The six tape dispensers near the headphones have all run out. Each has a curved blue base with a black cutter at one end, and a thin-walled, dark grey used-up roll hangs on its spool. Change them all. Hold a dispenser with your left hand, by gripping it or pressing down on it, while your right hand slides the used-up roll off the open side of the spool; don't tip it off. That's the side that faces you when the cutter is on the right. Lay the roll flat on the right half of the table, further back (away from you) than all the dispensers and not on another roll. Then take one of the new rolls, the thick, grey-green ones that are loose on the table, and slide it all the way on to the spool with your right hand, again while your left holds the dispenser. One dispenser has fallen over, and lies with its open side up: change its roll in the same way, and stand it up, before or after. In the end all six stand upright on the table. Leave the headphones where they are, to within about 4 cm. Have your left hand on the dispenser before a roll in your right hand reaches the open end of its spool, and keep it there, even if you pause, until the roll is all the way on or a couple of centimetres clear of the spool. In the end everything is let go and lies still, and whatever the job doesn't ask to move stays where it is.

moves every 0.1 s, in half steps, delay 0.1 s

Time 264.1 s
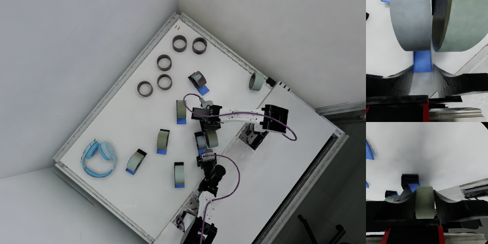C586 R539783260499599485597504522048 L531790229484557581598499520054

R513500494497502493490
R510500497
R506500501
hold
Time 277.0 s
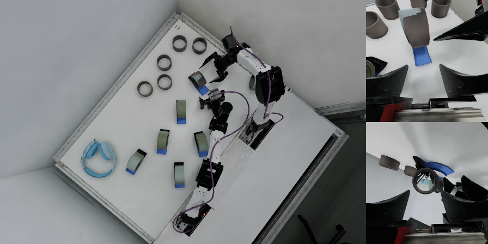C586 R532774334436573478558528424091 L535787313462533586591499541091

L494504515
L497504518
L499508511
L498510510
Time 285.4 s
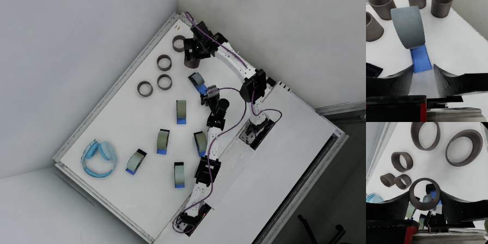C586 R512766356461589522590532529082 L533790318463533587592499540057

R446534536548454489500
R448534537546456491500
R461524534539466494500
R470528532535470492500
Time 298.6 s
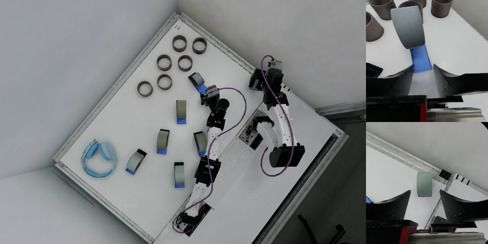C586 R607770328513573567598499481087 L533790318463533587592499540056

R502504524510498500500
R501492517510498500500
R500494510
R499498506
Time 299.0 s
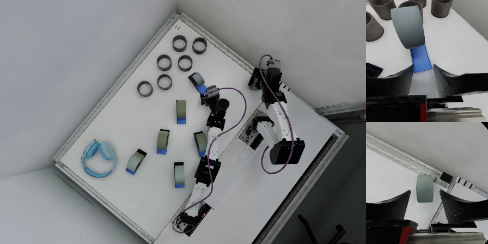C586 R607772331513571569598500481087 L533790318463533587592499540056

hold
R501498502500500500485
R500500500500500500485
R500500500500500500489
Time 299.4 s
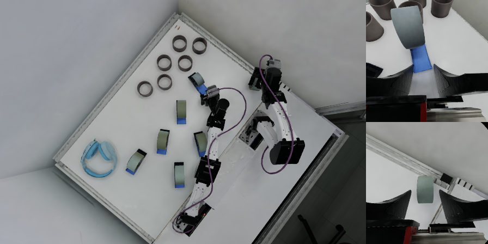C586 R607772332513570570598500482078 L533790318463533587592499540056

hold
hold
hold
R500500500500500500460
R500500500500500500460
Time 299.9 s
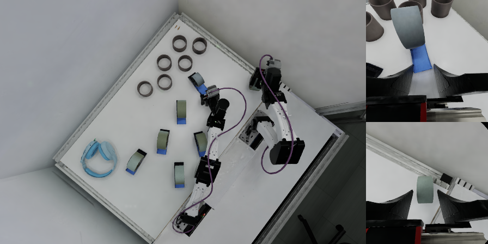C586 R607772332513570570598500482066 L533790318463533587592499540056

R500500500500500500469
R500500500500500500483
R500500500500500500483
R500500500500500500483
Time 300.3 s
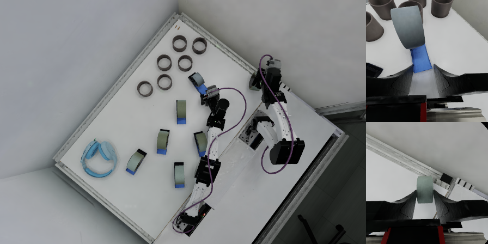C586 R607772332513570570598500482048 L533790318463533587592499540056

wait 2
R500464500504500499490
R500428500507500499490
R478422508499492498490
R457424520489482499490
R432456527482474499490
R417484521477470498490
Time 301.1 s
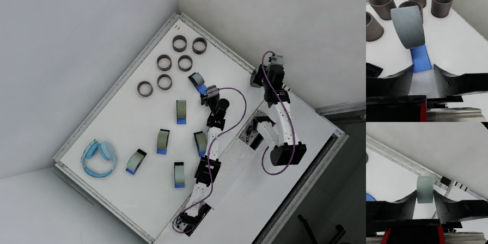C586 R604761335510569572599500486048 L533790318463533587592499540056

R416500517479472499490
R413492516484472500490
R413476526491476502490
R411476531491476502490
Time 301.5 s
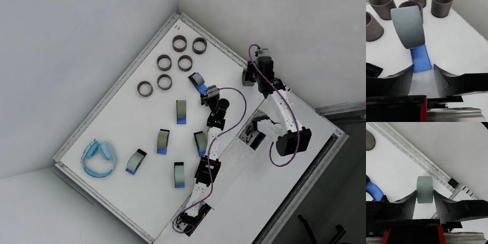C586 R591762338500577563600498504048 L533790318463533587592499540056

R408482526490476500490
R408486523487476500490
R408488520487476500490
R407490519487476500490
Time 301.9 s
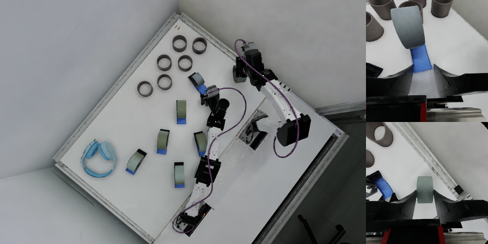C586 R577761342491580559598497519048 L533790318463533587592499540056

R407492516487476497490
R406494511487474497490
R406494511487474497490
R408494510486472496490
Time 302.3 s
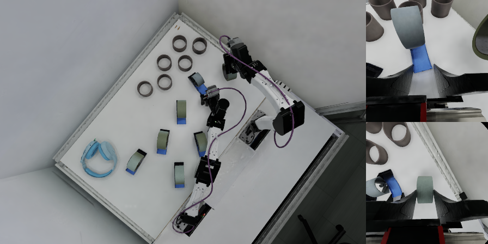C586 R562762346484584553595498532048 L533790318463533587592499540056

R409494509486472496490
R407498506485468494490
R413502501485470494490
R422504496487472493490
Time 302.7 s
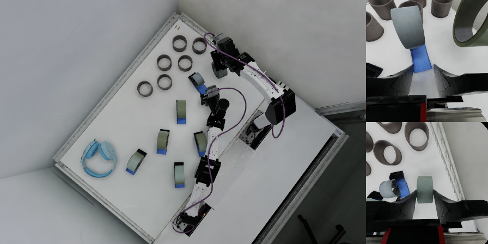C586 R548762349479586545589499545048 L533790318463533587592499540056

R445504493488478494490
R461506483489482493490
R469508481491484495490
R471510480491486495490
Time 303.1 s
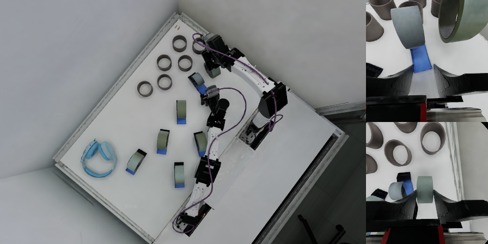C586 R539764350476589539584499554048 L533790318463533587592499540056

R472508481492486496490
R475504482495490497490
R481498482496494498490
R481496482
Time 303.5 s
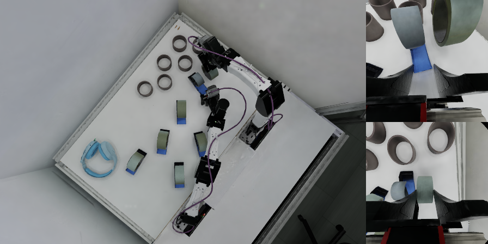C586 R535767348475590535581499558048 L533790318463533587592499540056

R479496484
R479498484
R483498485
R487496490
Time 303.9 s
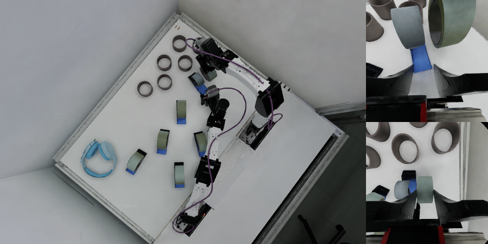C586 R533767346474590535580500561048 L533790318463533587592499540056

R492494493
R495494497
R495494497
R495494497
